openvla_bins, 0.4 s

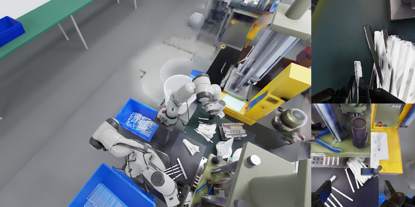R 154 588 924, 41 65 64, -50 75 -44, 88. L 602 168 1619, 0 50 86, -8 86 -50, 10. Camera 1555, 0 -50 -87

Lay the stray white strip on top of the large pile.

128 128 128 128 128 128 255 129 130 127 128 128 129 1
